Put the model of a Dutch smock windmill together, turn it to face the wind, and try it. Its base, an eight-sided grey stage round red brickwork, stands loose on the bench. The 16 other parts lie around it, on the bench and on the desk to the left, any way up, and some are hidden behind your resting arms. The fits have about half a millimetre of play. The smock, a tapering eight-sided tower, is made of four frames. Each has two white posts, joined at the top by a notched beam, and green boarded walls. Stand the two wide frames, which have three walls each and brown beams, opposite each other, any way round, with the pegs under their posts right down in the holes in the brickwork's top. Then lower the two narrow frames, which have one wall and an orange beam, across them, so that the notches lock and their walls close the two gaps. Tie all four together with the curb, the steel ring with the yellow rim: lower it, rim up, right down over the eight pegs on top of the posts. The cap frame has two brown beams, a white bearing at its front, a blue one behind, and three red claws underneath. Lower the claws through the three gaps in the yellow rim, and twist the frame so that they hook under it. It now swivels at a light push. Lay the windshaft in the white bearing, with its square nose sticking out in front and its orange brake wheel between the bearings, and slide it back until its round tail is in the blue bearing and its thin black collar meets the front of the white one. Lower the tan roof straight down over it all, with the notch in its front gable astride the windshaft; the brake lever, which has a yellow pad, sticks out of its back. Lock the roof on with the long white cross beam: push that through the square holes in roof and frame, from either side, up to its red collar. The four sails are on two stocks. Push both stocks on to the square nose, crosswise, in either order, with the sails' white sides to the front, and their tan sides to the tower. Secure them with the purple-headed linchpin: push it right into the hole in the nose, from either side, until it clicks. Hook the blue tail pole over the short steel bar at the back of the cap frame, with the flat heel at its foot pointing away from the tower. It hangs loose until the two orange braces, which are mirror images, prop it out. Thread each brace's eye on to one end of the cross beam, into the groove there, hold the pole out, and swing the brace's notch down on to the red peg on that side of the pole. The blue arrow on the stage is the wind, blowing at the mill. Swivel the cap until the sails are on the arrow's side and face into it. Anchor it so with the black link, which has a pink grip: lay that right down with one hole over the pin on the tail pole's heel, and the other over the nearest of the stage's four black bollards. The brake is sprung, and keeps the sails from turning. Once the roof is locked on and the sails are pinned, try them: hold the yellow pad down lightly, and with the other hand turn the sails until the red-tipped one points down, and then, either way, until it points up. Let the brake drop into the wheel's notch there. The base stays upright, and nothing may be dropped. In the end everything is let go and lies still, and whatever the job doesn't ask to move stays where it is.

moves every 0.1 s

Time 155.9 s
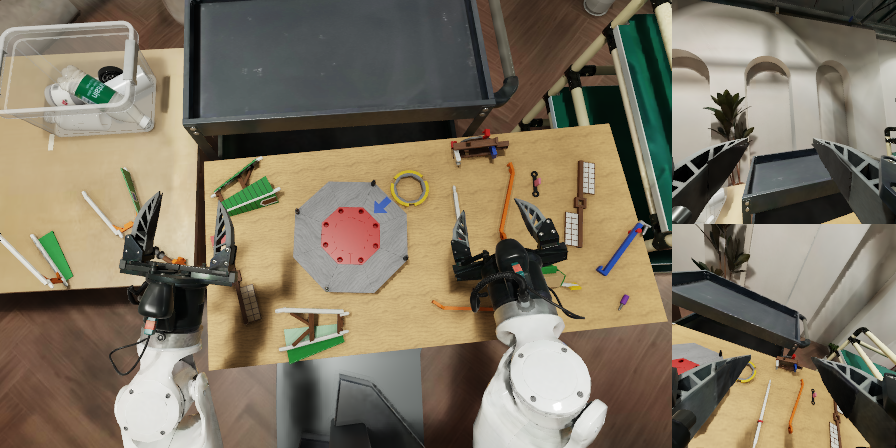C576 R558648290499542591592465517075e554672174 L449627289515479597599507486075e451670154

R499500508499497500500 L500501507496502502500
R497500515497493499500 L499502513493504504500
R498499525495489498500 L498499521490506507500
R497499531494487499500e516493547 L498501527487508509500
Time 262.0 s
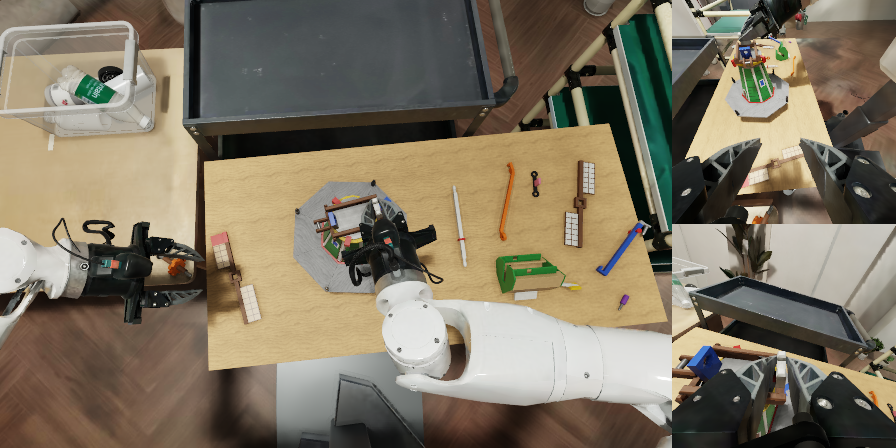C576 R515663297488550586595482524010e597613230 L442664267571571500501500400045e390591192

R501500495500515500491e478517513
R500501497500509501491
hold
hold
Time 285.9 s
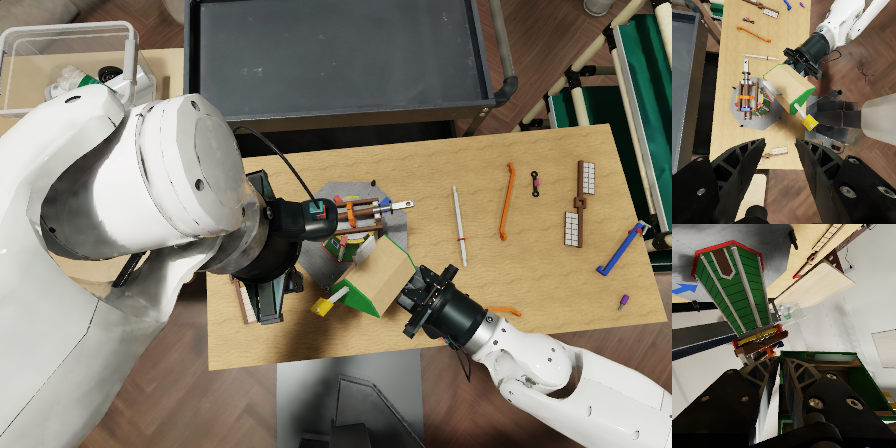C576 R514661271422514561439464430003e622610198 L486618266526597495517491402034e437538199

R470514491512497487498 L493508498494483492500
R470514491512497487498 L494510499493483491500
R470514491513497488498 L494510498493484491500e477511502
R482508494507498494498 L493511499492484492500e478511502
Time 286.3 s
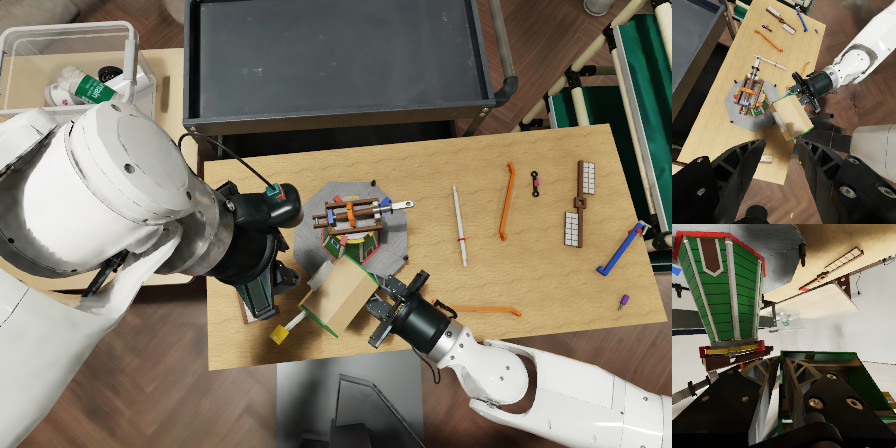C576 R503666268422516561437489423003e617614206 L484621266538592495539479411034e429541198

R495503498 L494511498491484491500
L493513498491485491500
L493514498491485491500
L493514498490485491500
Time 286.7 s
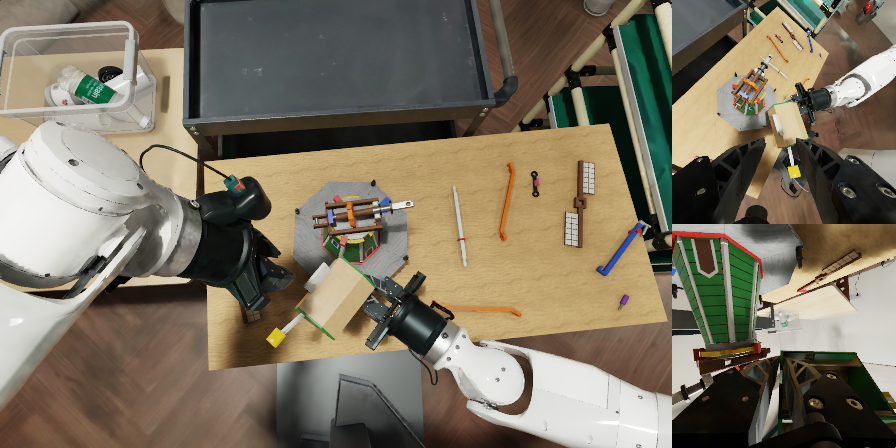C576 R503666267422516561437489423003e617615207 L481626265552585494554462425034e423545199

L494515498490485491500e492506501
L494516499490485491500e494505501
L494515498490486492500
L496517498490486491500
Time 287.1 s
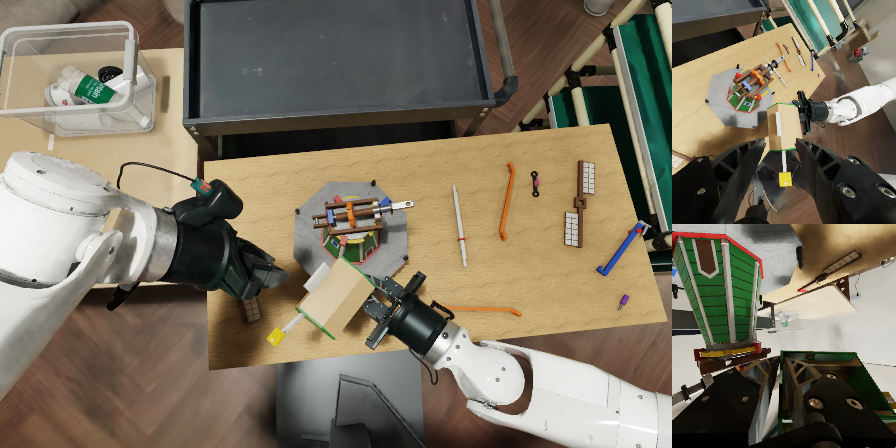C576 R503666267422516561437489423003e617615207 L479632265564577495562445445034e419547199

L498519497490486491500
L499513498494492495500
L503510498498497498500e504499504
L507509499e508497505
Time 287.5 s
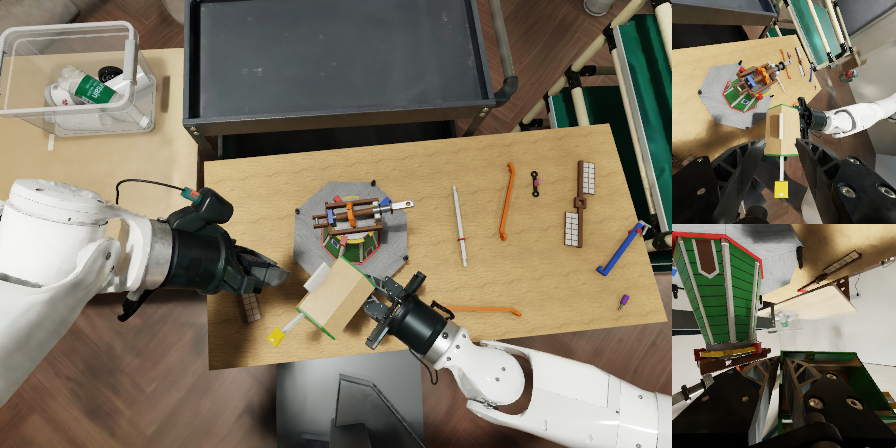C576 R503666267422516561437489423003e617615207 L480637265570572498563437456034e417549200

L507511497
L506509498
L505507498
L505506498
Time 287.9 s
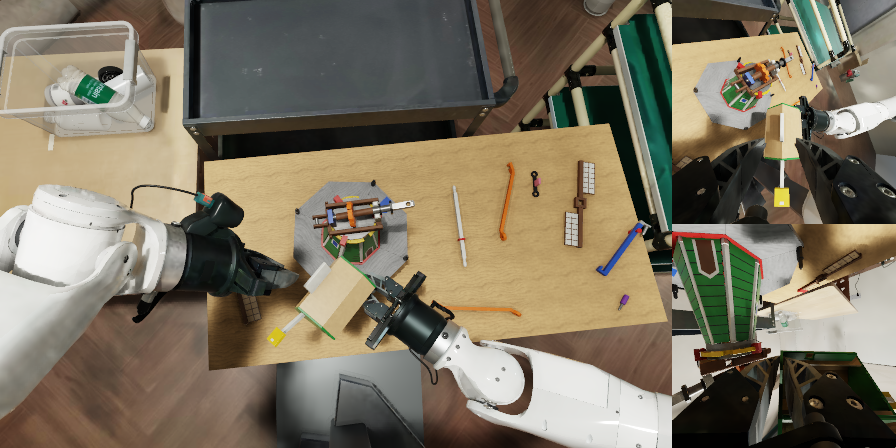C576 R503666267422516561437489423003e617615207 L482640265569572498564437456034e419549202

L505506498499500500500
L505506498
L504506499
L502504499
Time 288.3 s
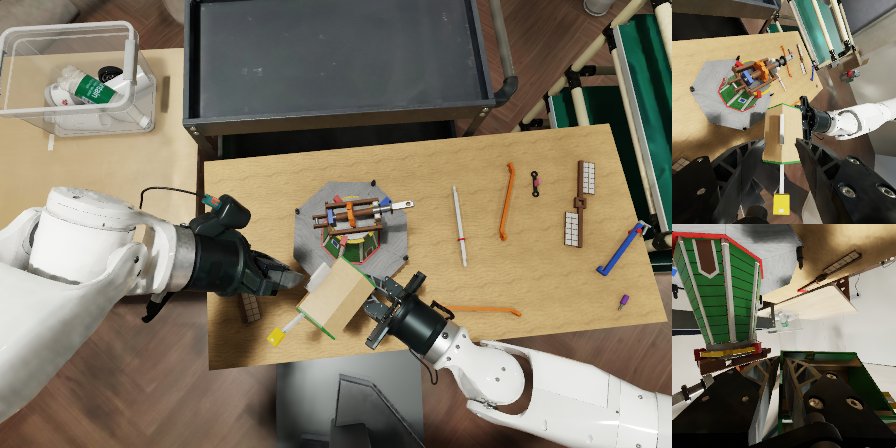C576 R503666267422516561437489423003e617615207 L483641264570572497564436457034e420549204

L501502499
hold
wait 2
L509509499500499499493
L517517499499499498493
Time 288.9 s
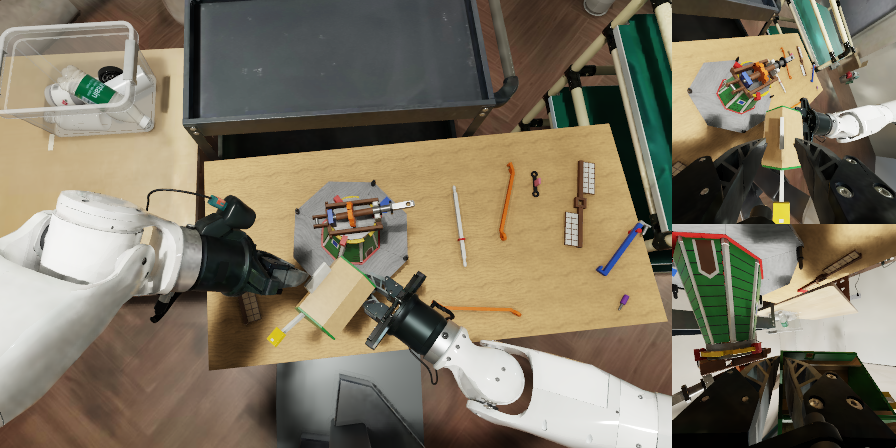C576 R503666267422516561437489423003e617615207 L486643265570571498563436457030e420550205

L518520496
L516519497
L512513497
L507509497
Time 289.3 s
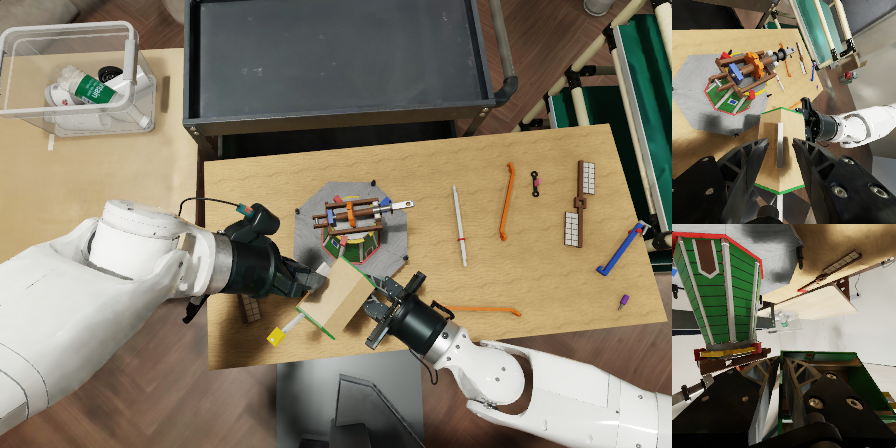C576 R503666267422516561437489423003e617615207 L492650264571571497563435458028e423552210

L503505499
L501502499
L501500500500500500472
L501500500500500500472
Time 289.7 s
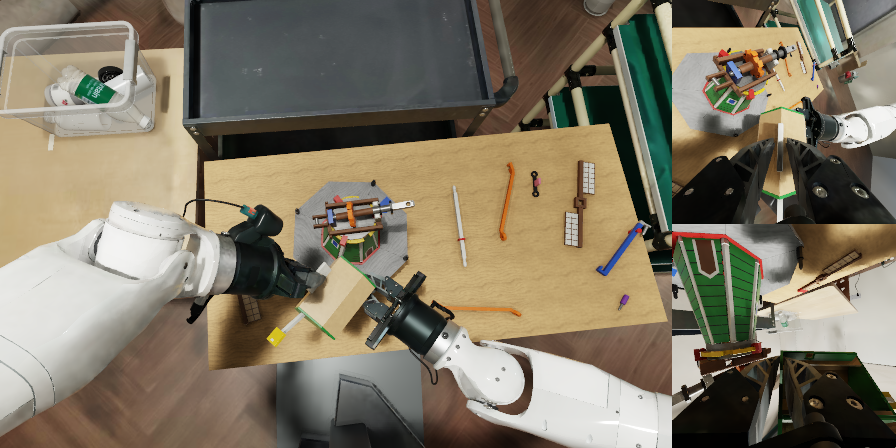C576 R503666267422516561437489423003e617615207 L492650264571571497563435458010e423552211

L500500500500500500487
L500500500500500500495
L500500500500500500495
L500500500500500500495
R500500500500500500520
R500500500500500500520
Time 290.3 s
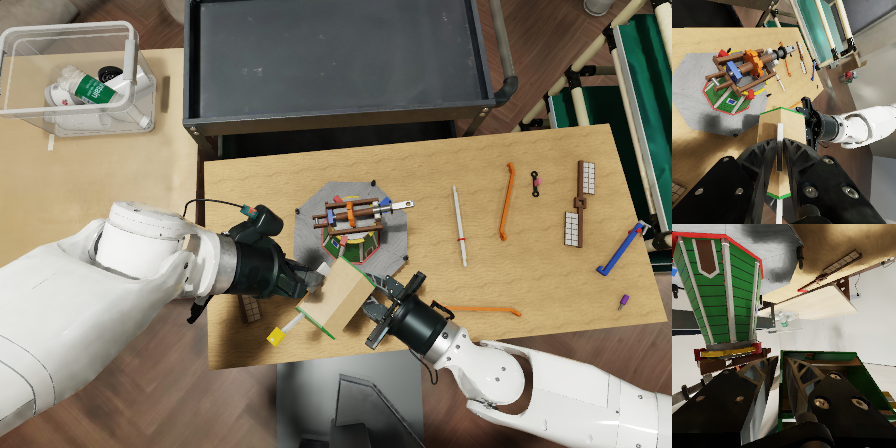C576 R503666267422516561437489423013e617615207 L492650264571571497563435458006e423552211

R500500500500500499514
hold
hold
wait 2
R508498492
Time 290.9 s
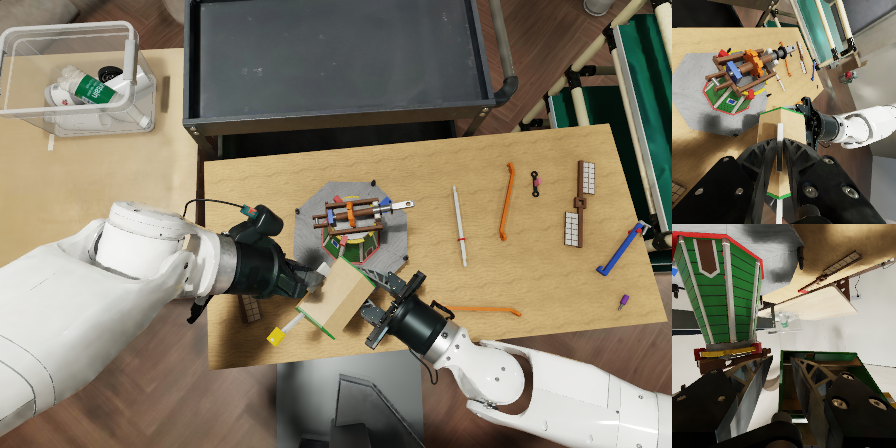C576 R503666267422516561437490423021e617614207 L492650264571571497563435458006e423552211

R515497487
R515498486
R507499492
R506499493
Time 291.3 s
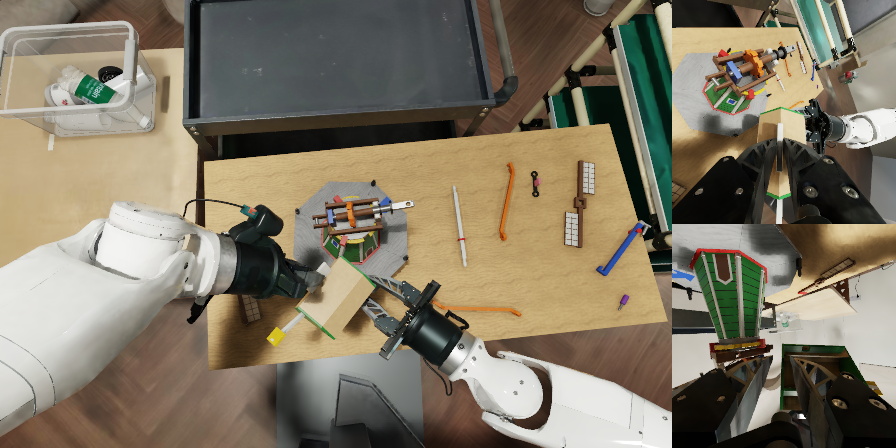C576 R508665263423517561437490423021e621612200 L492650264571571497563435458006e423552211

R507499492
R508499493
R505499494
R505500494
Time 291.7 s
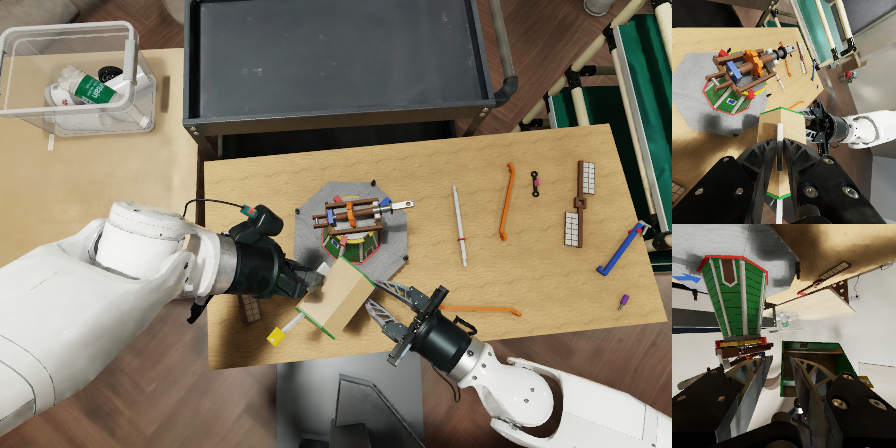C576 R511664261423517561437490423021e622611197 L492650264571571497563435458006e423552211

R504500494
R504500495
R504500495
R504500495
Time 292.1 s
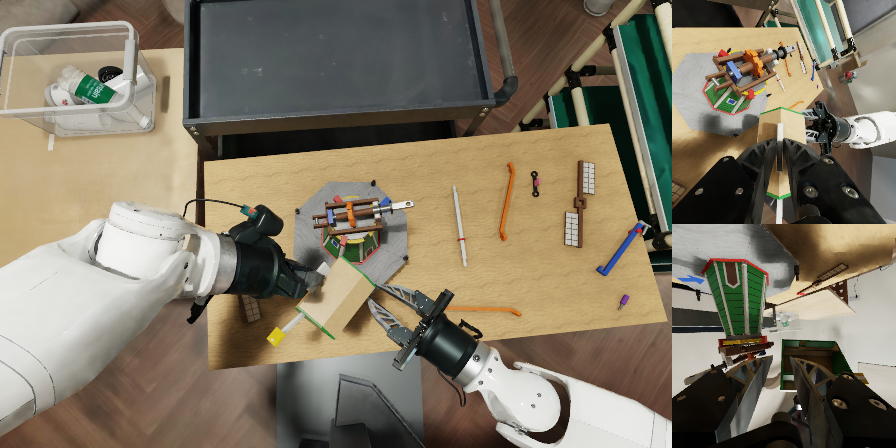C576 R513664260423517561437490423021e623610194 L492650264571571497563435458006e423552211

R502500497
hold
hold
hold
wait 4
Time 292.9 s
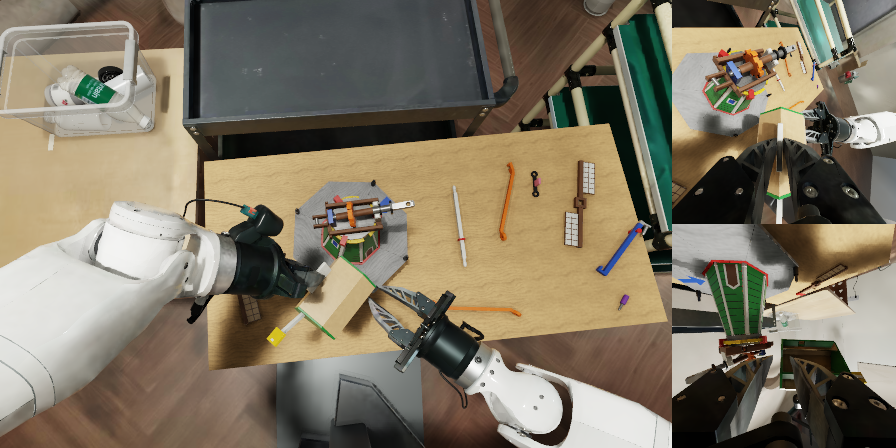C576 R513664259422517561437490423021e624609193 L492650264571571497563435458006e423552211

R505504502496502499518
R510508505493503497518
R516511508490505494510
R521513511487507492500
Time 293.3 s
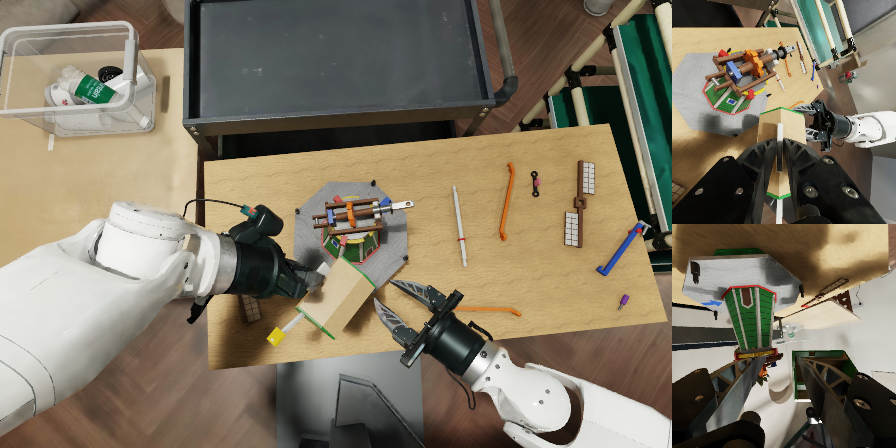C576 R519669261428531562432484429039e625607190 L492650264571571497563435458006e424552211

R522512511487507492500 L502494503503503501495
R521512512487507492500 L504488507505506502495
R522512512487507491500 L506478513508509503495
R522512512487507492500 L507474516511511503495
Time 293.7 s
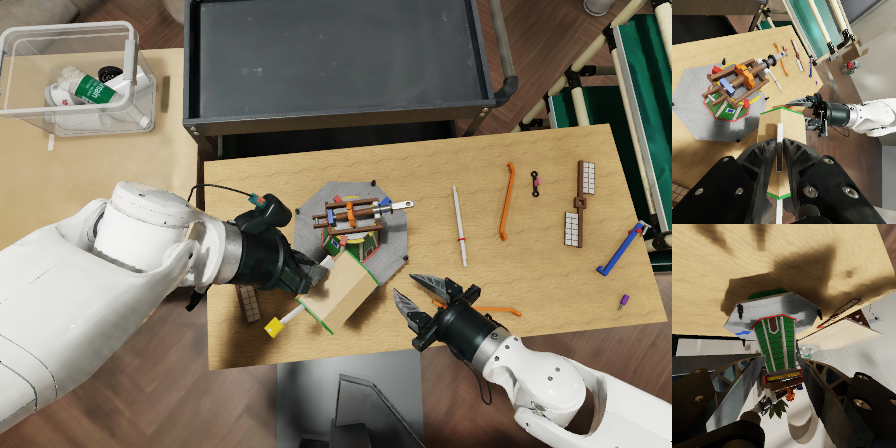C576 R528676265440553560422480440039e625605188 L494645267568573496560441446006e426550211

R522512512487507492500 L509473519513513504495
R523513513487507491500 L509474519513513504495
R523512514487507491500 L510477519513513504495e508498503
R523513514487507492500 L509481519512513504495e508500505
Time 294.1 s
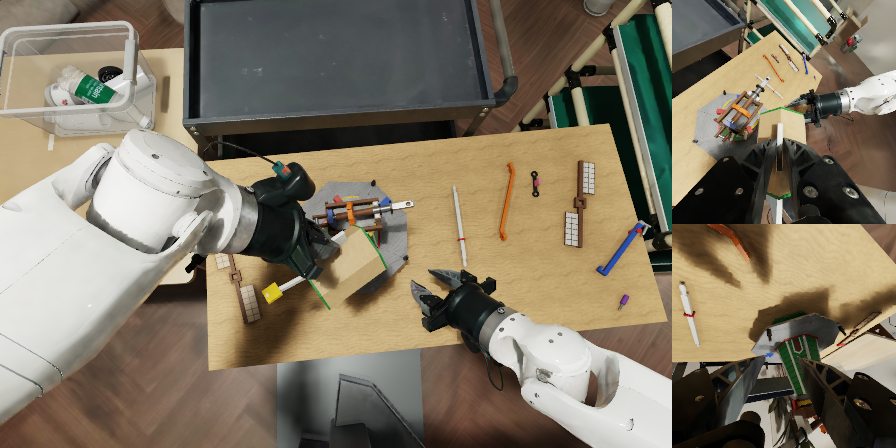C576 R538683270455572552414479454039e625604191 L498635275563578497550456425006e430548211

R523513514487507492500 L509485518512512504495
R523513514487507491500 L510488519512512504495
R523512514487507491500 L510491518512513504495
R523513514486507492500 L510495519512513504495
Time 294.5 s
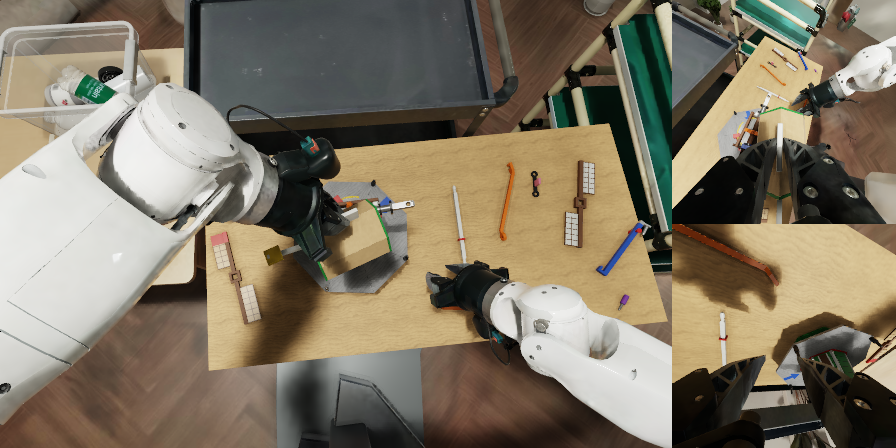C576 R547689274470587539407483467039e622604199 L501630283557582500537474411006e435548214

R523513514487507492500 L510499517512513504495
R524513515487508491500e490506524 L510501518512513505495
R524513514486508491500e488506525 L510505517512513505495
R523514513486507492500 L511508518512514504495e509509512
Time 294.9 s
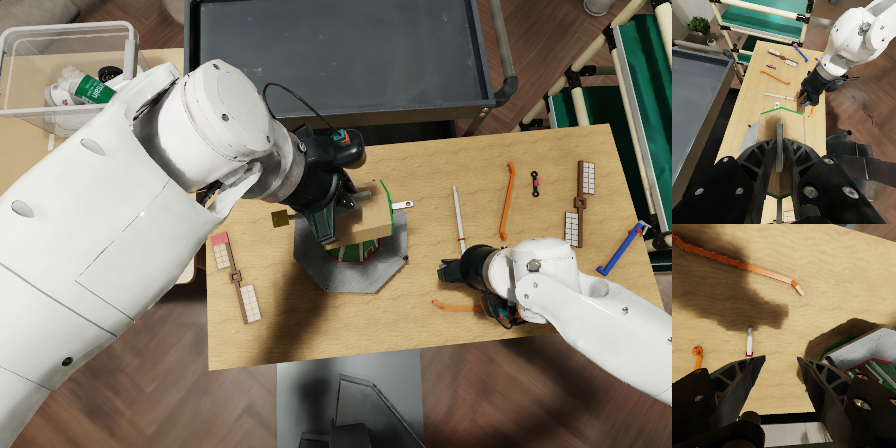C576 R556695278486597522402490480039e617606210 L505630290552585504519493402006e440550218

R522513512488506492500 L507517512508509503495e503511512
R519510511490506493500 L503521506504504501495
R515509508492505495500 L501520502
R509505506496503497500 L501512502
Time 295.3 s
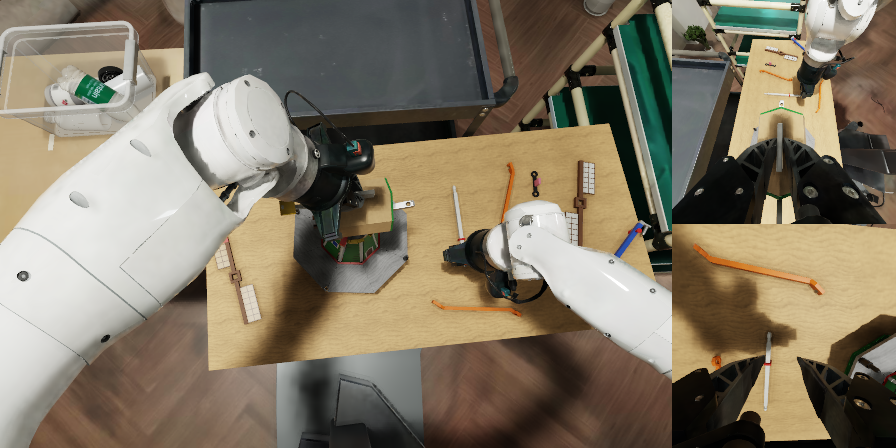C576 R563700282495599509401496489039e611606218 L507637292551586505513499401006e441553222

R508504504496502497500 L500505501
R508504504495502497500
R508504505496502497500
R507504504497502497500e492493511 L499500502
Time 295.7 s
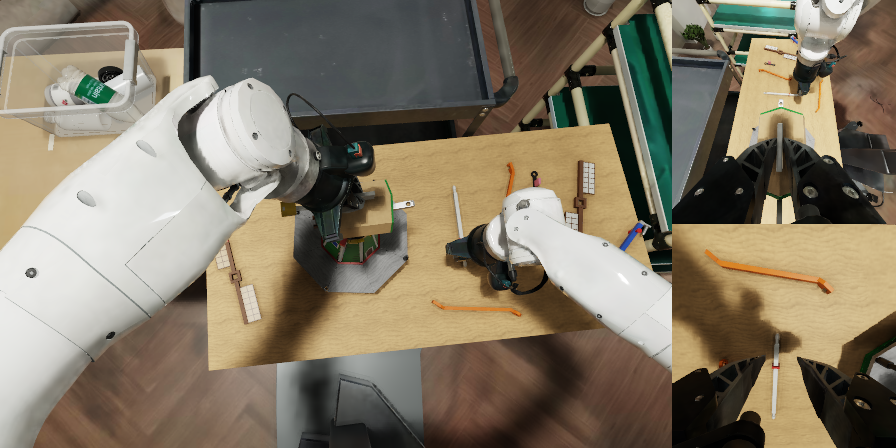C576 R566702283500600503400500492039e609606221 L507638292551586505513498401006e441554222

R506503503497502498500e492492511 L499500502
R506502504497501498500
R506503503497501497500
R505503503497501497500
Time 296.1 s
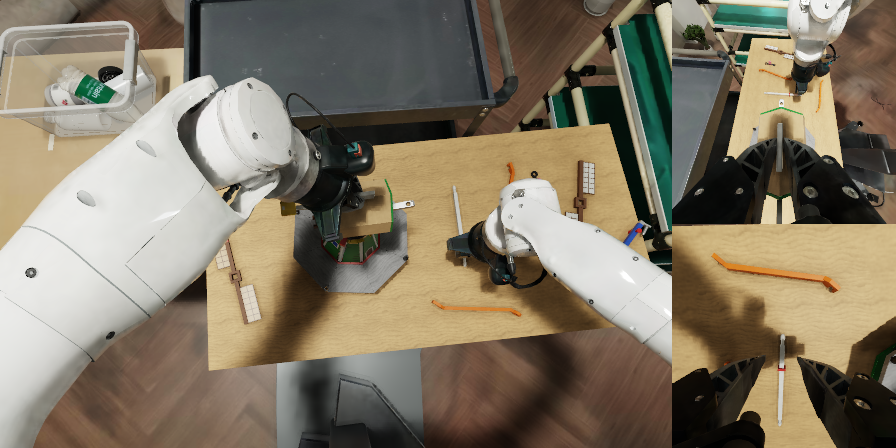C576 R568703284503600498400503494039e606604225 L507638293551586505513499401006e441554222

R503501502
R502500502
hold
hold
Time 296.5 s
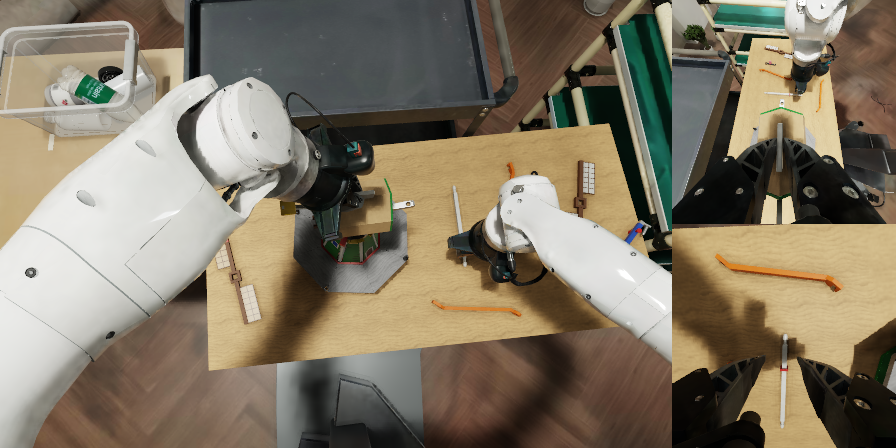C576 R568703284504600497400503494039e605604225 L507638293551586506513499401006e441554222

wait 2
L500502500
L500504500
L500506500
L500508499
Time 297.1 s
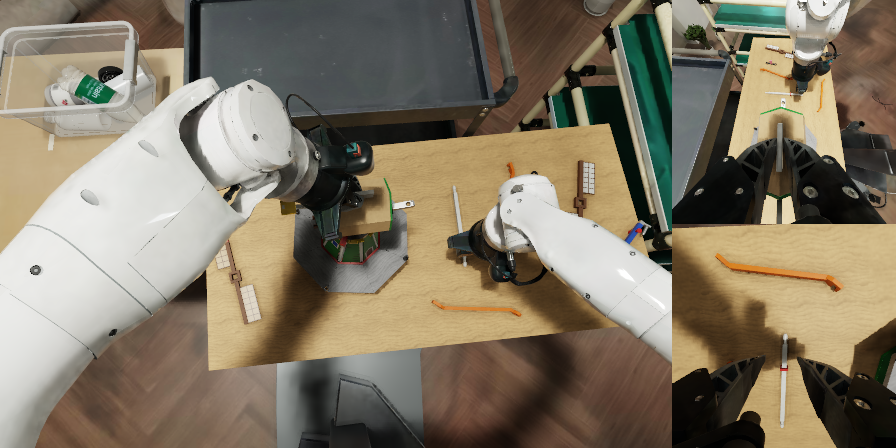C576 R568703285504600497400504494039e605604226 L507639293551586506513499401006e441554223

L500507499
L500507499
L500507499
L499507499
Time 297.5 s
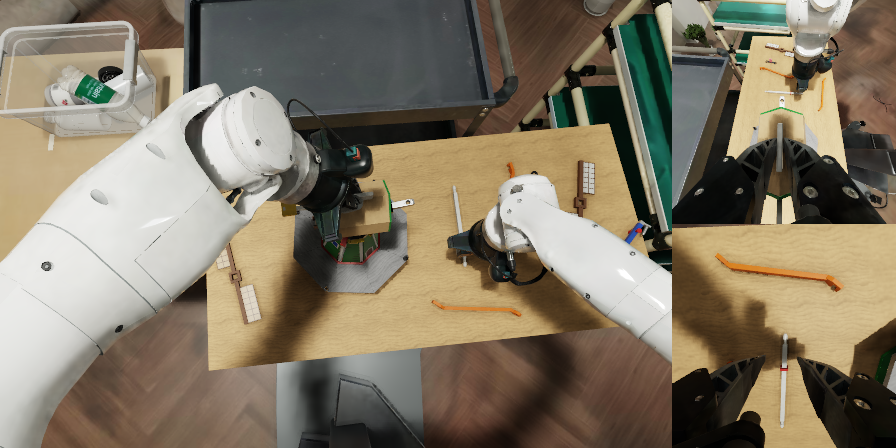C576 R568703285504600497400504494039e605604226 L507642293551586506513499401006e441555223

L499507498
L499507498
L499506498
L499506499
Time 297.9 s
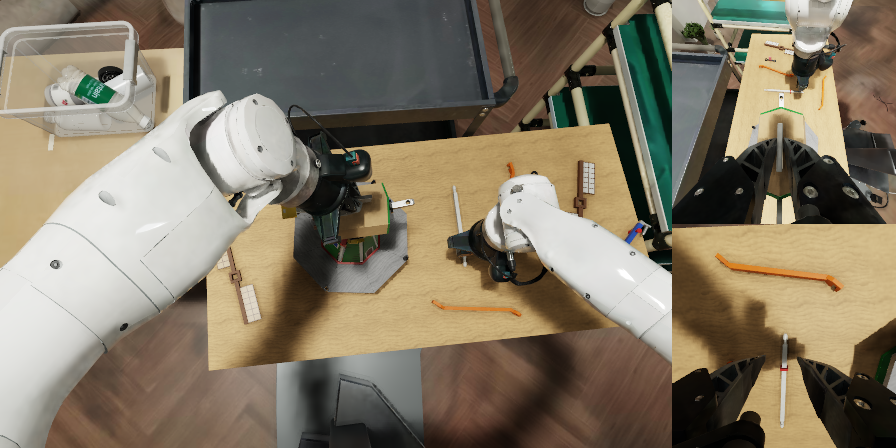C576 R568703285504600497400504494039e605604226 L506644293550586506513499401006e441556224

L500507499
L500506499
L500505499
L499505499
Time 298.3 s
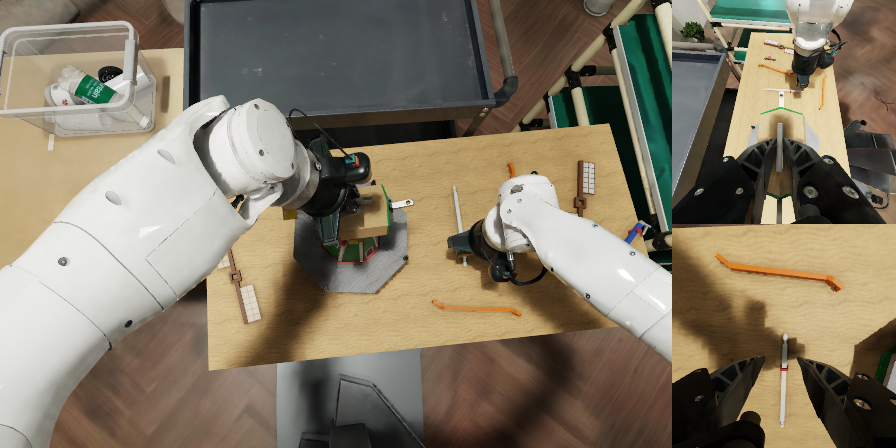C576 R568703285504600497400504494039e605604226 L507646293550586506513499401006e441557225

L499507499
L499508499
L500508499
L500506499
